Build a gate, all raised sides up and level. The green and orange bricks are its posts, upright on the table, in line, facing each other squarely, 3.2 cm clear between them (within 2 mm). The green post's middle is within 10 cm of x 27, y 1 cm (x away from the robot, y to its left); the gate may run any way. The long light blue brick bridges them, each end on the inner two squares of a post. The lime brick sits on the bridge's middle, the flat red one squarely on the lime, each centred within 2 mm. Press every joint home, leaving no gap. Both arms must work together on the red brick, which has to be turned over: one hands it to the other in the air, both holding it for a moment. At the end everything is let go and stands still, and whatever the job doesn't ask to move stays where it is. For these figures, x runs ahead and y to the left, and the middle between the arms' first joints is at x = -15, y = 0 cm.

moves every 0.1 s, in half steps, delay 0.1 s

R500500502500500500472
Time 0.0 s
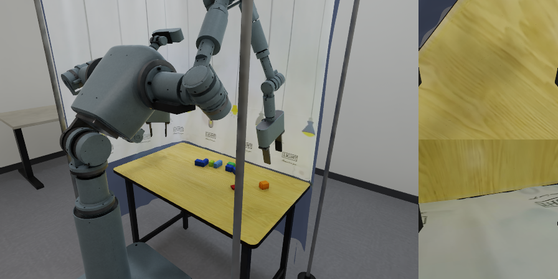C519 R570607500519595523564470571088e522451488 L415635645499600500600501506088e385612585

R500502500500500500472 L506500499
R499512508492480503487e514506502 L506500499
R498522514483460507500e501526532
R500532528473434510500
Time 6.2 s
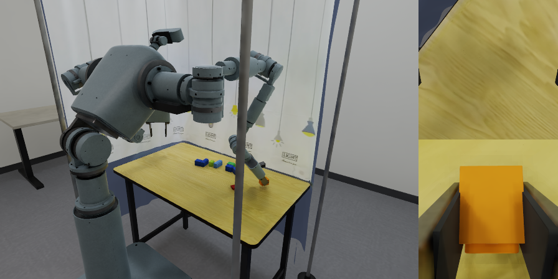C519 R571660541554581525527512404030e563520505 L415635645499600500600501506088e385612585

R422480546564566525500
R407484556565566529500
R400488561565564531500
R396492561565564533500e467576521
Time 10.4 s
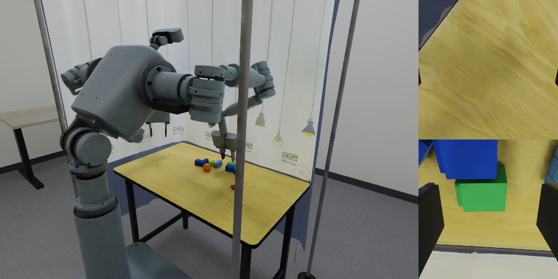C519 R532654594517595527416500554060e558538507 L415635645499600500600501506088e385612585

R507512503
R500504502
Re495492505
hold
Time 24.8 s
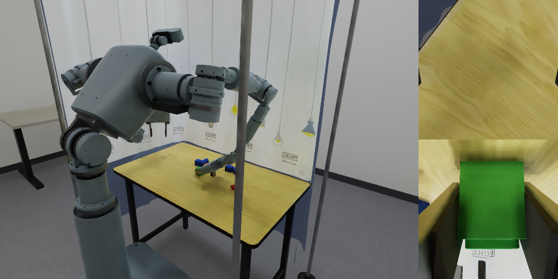C519 R484663574434554552439501421031e560540507 L415635645499600501600501506088e385612585

hold
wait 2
R502496498
R504490497502500500500
R505492493
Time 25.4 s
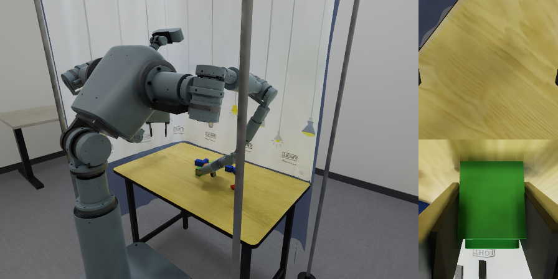C519 R485664574434554552439501421031e560541507 L415635645499600501600501506088e385612585

R509496493
R505502495
R504508497e507512491
R500508498e507514491
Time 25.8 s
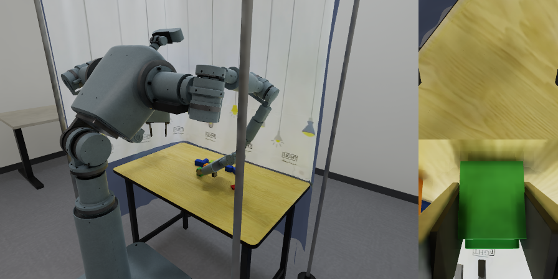C519 R486664572434554552439502421031e561540506 L415635645499600501600501506088e385612585

R500504500
hold
hold
hold
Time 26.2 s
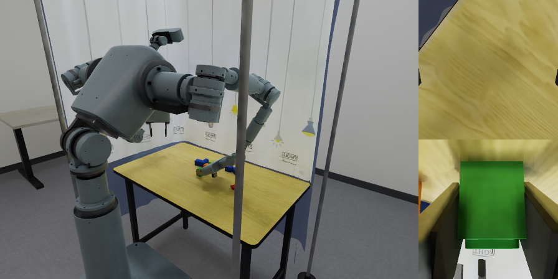C519 R486664573434553553439502421031e562541505 L415635645499600501600501506088e385612585

hold
R502496500
R502490500
R502494498
R503498495
R499504496
R496506501
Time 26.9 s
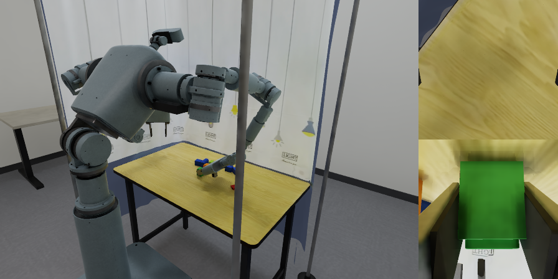C519 R486663572434554553439502421031e562541505 L415635645499600501600501506088e385612585

R496504501
R498504500
hold
hold
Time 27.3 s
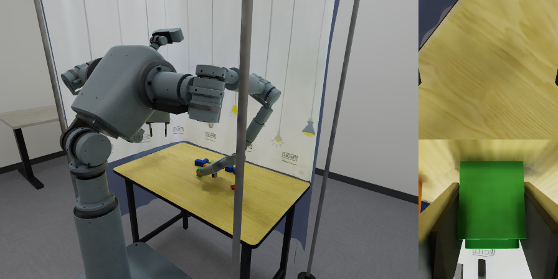C519 R486664572434553553438502421031e562541505 L415635645499600501600501506088e385612585

hold
hold
R502496500500500500514
R506494501500500500513
R505496503
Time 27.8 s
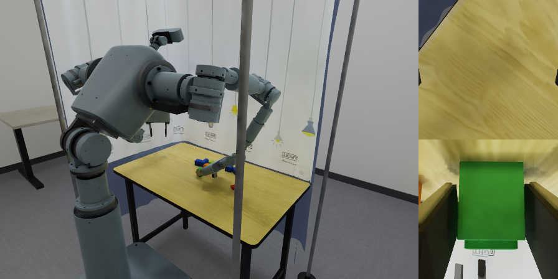C519 R486664572434554553439502421045e562541505 L415635645499600501600501506088e385612585

hold
hold
hold
R500498500500500500480
R500498500500500500480
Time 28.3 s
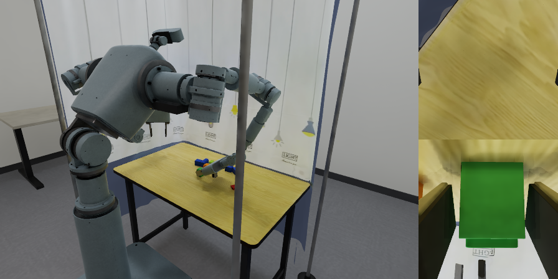C519 R486664572434554553439502421038e562541505 L415635645499600501600501506088e385612585

R500500500500500500493
R500500500500500500494
R500500500500500500494
R500500500500500500494
R500500500500500500504
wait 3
R496498501
R492496501
R493498507
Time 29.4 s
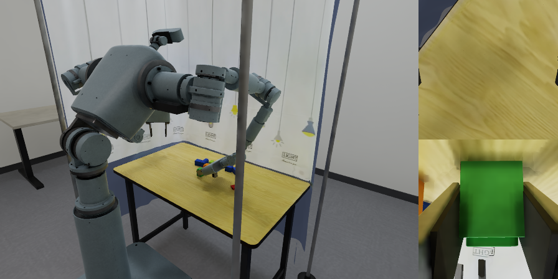C519 R486663572434554553439502421031e562541505 L415635645499600501600501506088e385612585

R494502511
R497504507
R502506502
R504506501
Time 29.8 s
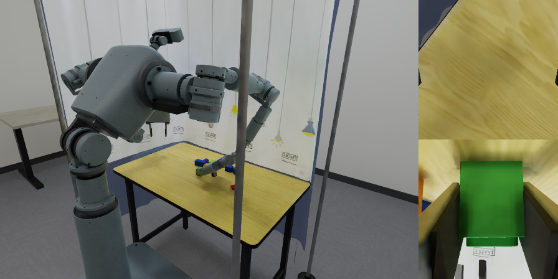C519 R486663574434554553438502421031e561541505 L415635645499600501600501506088e385612585

R502504500
Re507506493
Re507506493
hold
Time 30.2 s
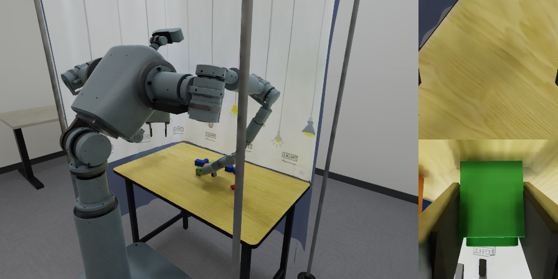C519 R485663574434553553439502421031e562542505 L415635645499600501600501506088e385612585

hold
hold
hold
R500498500500500500514
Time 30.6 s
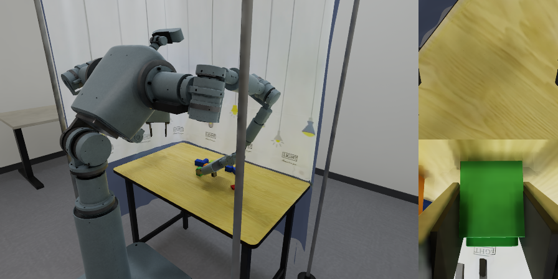C519 R485663574434553553438502421031e562542505 L415635645499600501600501506088e385612585

R500494502500500500513
R500494502
hold
hold
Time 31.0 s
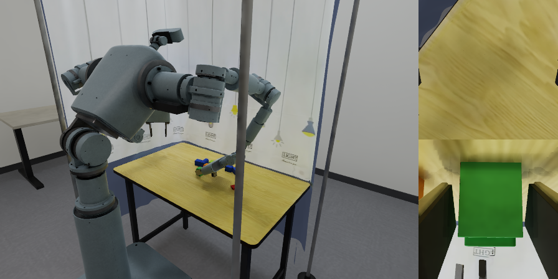C519 R486664574434554553439502421044e563540505 L415635645499600501600501506088e385612585

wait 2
R504486497
R507474495
R515452492503496495536
R519432489509492491536
R522446501530472469520
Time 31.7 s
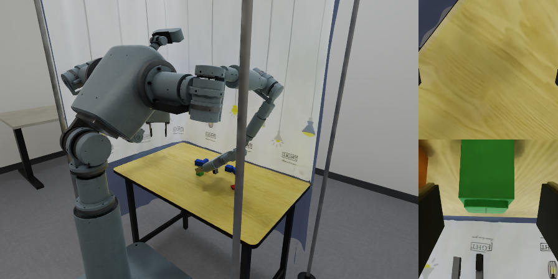C519 R488656572434555552441505420070e564534504 L415635645499600501600501506088e385612585

R522470509547452449500
R523480521551444444500e475450522
R529484530551444446500e469454525
R531488532551444448500
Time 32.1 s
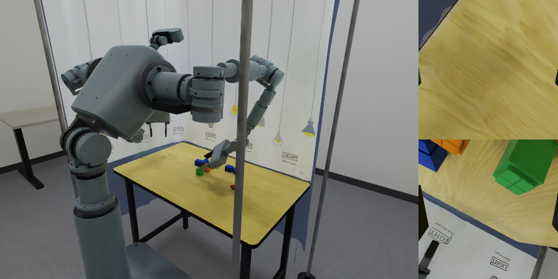C519 R492650574437561549481548415080e563523505 L415635645499600501600501506088e385612585

R531490532549440446500
R529492534549438448500
R527494534547438451500
R529498534545438451500
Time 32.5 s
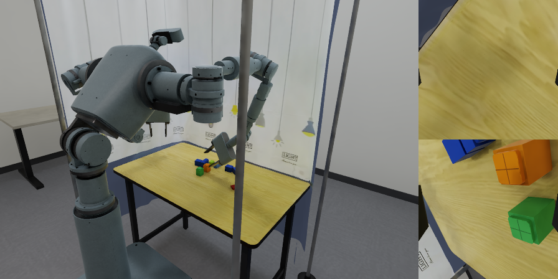C519 R499648581441567545540573444080e558517509 L415635645499600501600501506088e385612585

R529496536545434451500
R527502534544434453500
R527506531542434456500
R527508533542430454500
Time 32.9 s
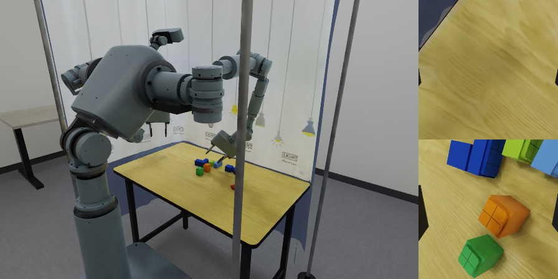C519 R506648589446574540582556508080e553515512 L415635645499600501600501506088e385612585

R529508534542430456500
R527510534538430458500
R527514531537432460500
R518516526531440465500
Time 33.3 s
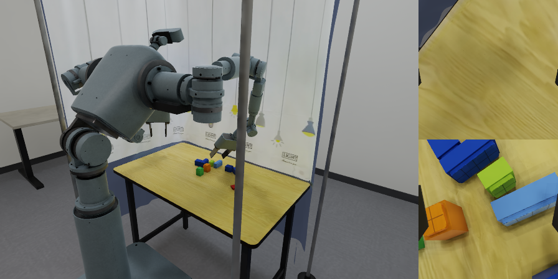C519 R511649596450579536578523558080e549517515 L415635645499600501600501506088e385612585

R515518518522452473500
R510516513514472486500
R507516509505490495500e511526494
R503510504
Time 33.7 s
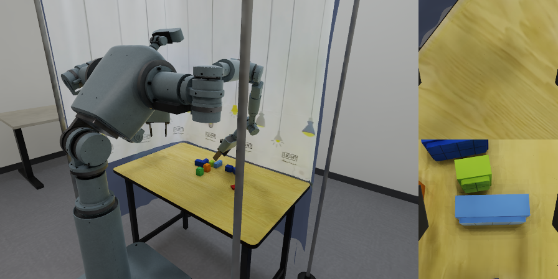C519 R514653599453582534559500581080e547521516 L415635645499600501600501506088e385612585

hold
hold
hold
R502508500
R502516500
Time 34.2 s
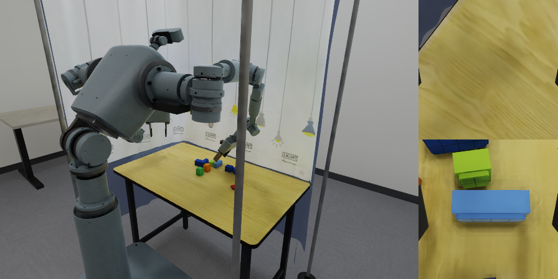C519 R514654600454582534558500581080e548524516 L415635645499600501600501506088e385612585

R502534500500502500500
R504548499
R497546496
R492538497
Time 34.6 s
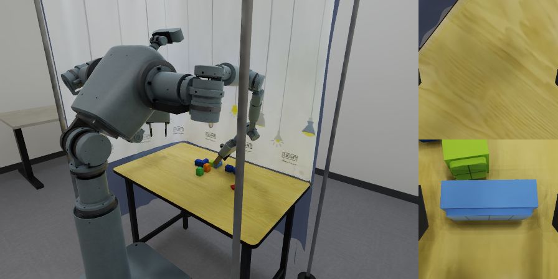C519 R514661600453582534559500581080e548530516 L415635645499600501600501506088e385612585

R496526499500500500489
R500516500500500500489
R502506500500500500483
R500502500500500500486
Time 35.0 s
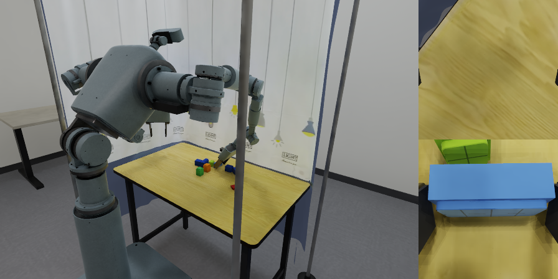C519 R514666600454582534559500580063e548535516 L415635645499600501600501506088e385612585

R502500502500500500494
R502500502500500500494
R500500500500500500494
R500500500500500500504
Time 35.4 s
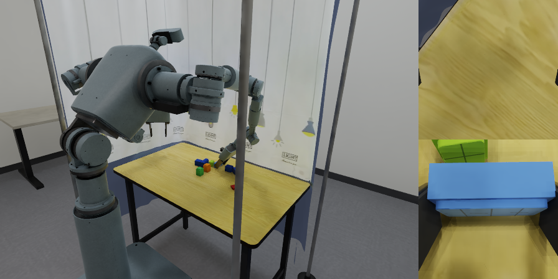C519 R515666600454582535559500580063e548535516 L415635645499600501600501506088e385612585

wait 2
R500486500
R500470500
R500448500497512505500
R498434500492522511500
R493444497477546525500
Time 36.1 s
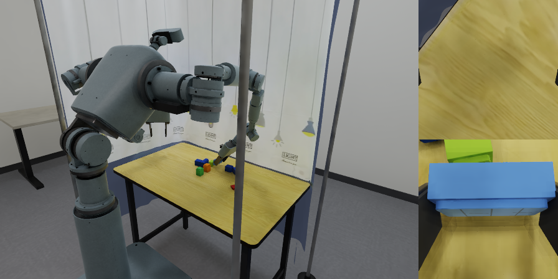C519 R514659599453581535564504577063e549528516 L415635645499600501600501506088e385612585

R488462490465568537500
R481474482461572540500
R479476481462572542500
R475478479460570544500
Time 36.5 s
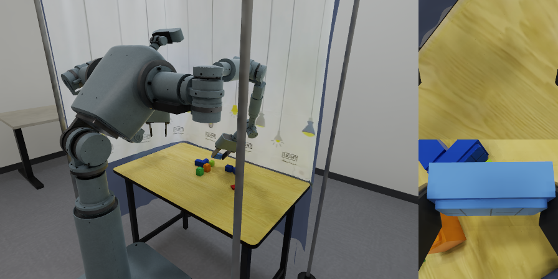C519 R510650596449577539586544526063e550519514 L415635645499600501600501506088e385612585

R475480479458568544500
R475482477458568544500
R475482477458568544500e520488485
R472484476456566547500
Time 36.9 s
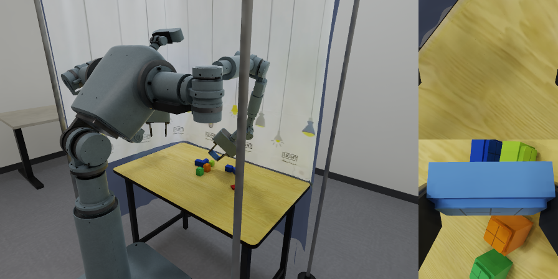C519 R505647592445572542568568472063e552516513 L415635645499600501600501506088e385612585

R472486476455564549500
R470494474453562551500
R468500474453562551500
R470504474453560549500
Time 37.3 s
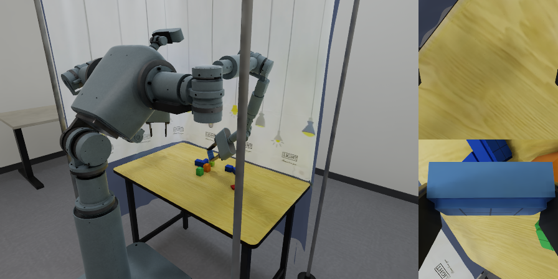C519 R499645587441566546516565426063e555515511 L415635645499600501600501506088e385612585

R472506474451558552500
R475510477451556552500
R475514479453554549500
R482516484462544542500
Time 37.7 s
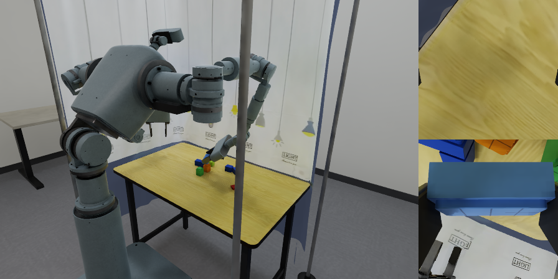C519 R493647581437560550454523414063e558520509 L415635645499600501600501506088e385612585

R488518490469536535500
R493520493481520519500
R495520495491506507500
R497512496e507516495
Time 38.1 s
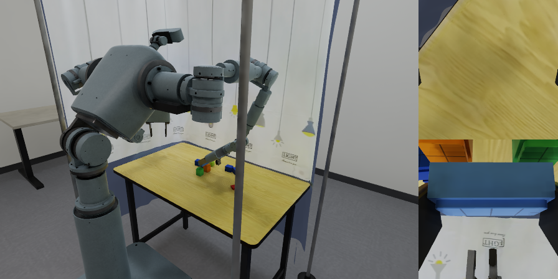C519 R491650580436557551438502421063e559525508 L415635645499600501600501506088e385612585

R500504498e509510493
hold
hold
hold
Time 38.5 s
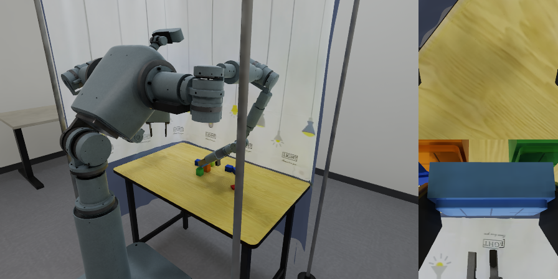C519 R491651580436557551438500422063e560526508 L415635645499600501600501506088e385612585

R498502500
R496504501500504500500
R496502501
hold
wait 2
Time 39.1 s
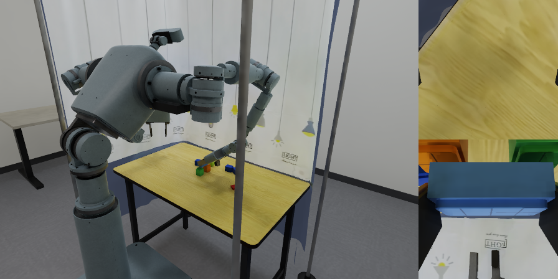C519 R490651580437557552437500423063e561527507 L415635645499600501600501506088e385612585

R500506502
R498510502502498500500
R498508500
hold
hold
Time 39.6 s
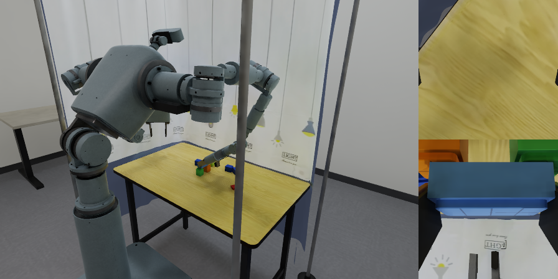C519 R490653580436557552437501422063e561529507 L415635645499600501600501506088e385612585

hold
R502500500
R504502499
hold
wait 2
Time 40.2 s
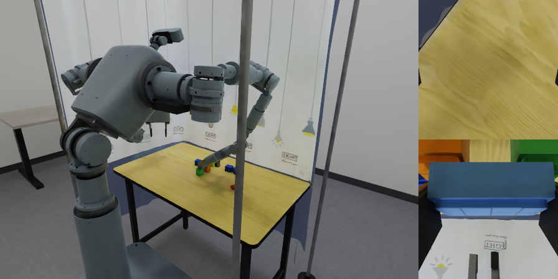C519 R490653580436557552437501422063e561529507 L415635645499600501600501506088e385612585

hold
R500510500
R498520500
R498512500
R500506498
R502504498
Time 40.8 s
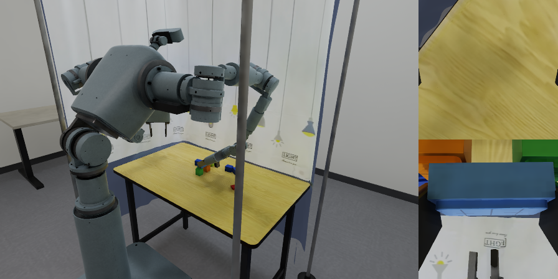C519 R490653581435555553438502422063e560530508 L415635645499600501600501506088e385612585

R502504498
R500504498
R500504498
R502504498
R502504498
R501504496
R501504496
R502504498
R502504498
R500504498
R502490498
R506474499
R504480499
R500488500
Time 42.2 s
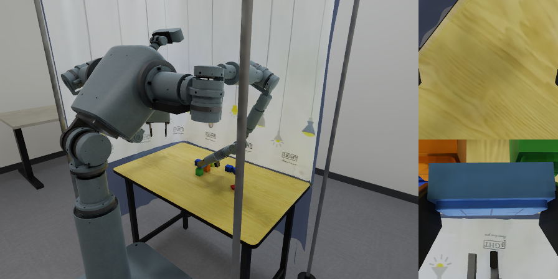C519 R490652580436557552437501422063e560529508 L415635645499600501600501506088e385612585

R500498500
R500506500
R500508498e509512493
R500508500e511512490
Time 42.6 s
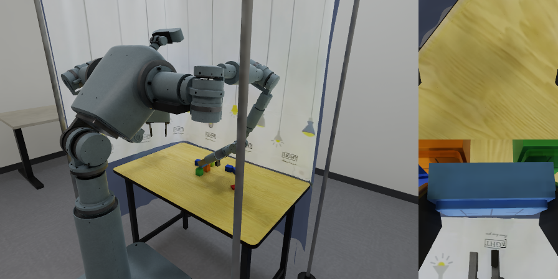C519 R491652580436557552437501422063e561528507 L415635645499600501600501506088e385612585

hold
hold
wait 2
R498490498500504498500
R496482499502506498500
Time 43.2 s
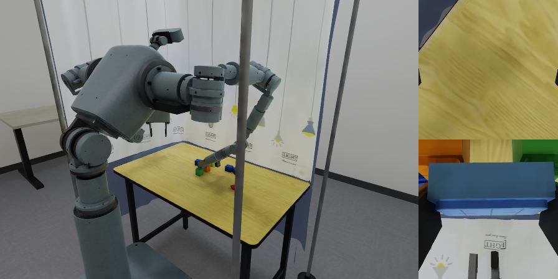C519 R491653580437557552437501422063e562529506 L415635645499600501600501506088e385612585

R496490501
R498506498
R498508498
R498506500
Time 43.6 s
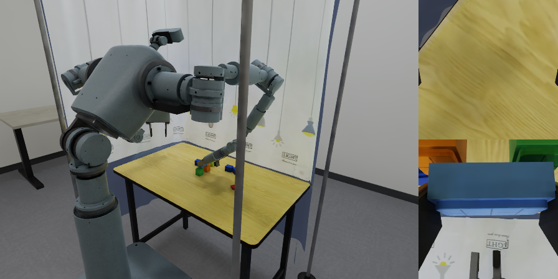C519 R490652580438557554435502424063e564529505 L415635645499600501600501506088e385612585

hold
hold
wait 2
R498502502498496500500
R499504504496492503500
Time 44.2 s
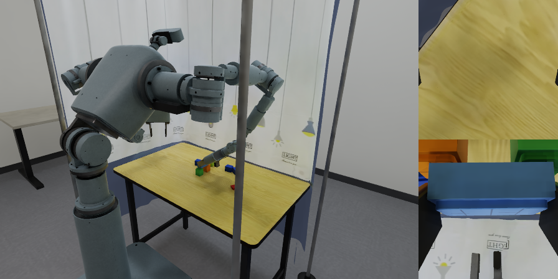C519 R490652580437557553436501423063e563530505 L415635645499600501600501506088e385612585

R498504502
hold
hold
hold
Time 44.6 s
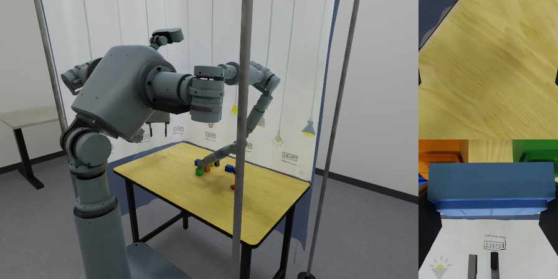C519 R490653581436557551438500422063e561530507 L415635645499600501600501506088e385612585

R500510498
R500520498
R500516498
R500506498
hold
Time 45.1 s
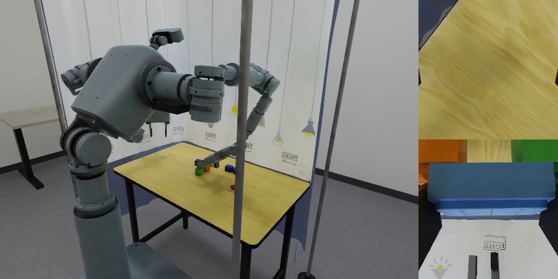C519 R489654581435556552437500422063e561531507 L415635645499600501600501506088e385612585

hold
R502496500500500498514
R504490501500502498513
R502492502
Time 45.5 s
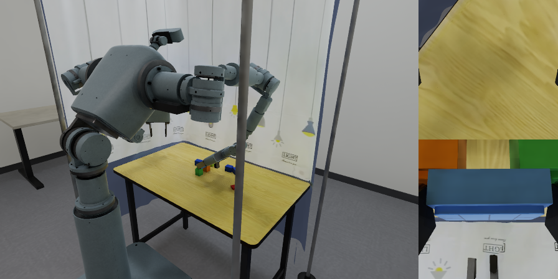C519 R490655580436557551438500422074e561531507 L415635645499600501600501506088e385612585

hold
hold
hold
R504488497
R505476495
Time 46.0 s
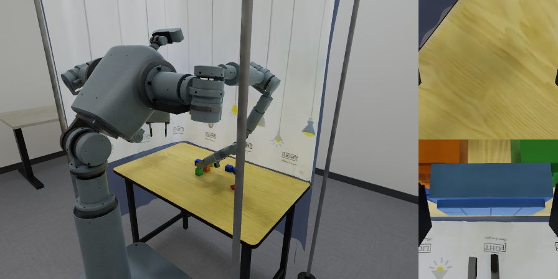C519 R490654580436558551437500422076e561529507 L415635645499600501600501506088e385612585

R509462495513486490472
R512452496525472478472
R515464508541458464487
R516480516552446454500
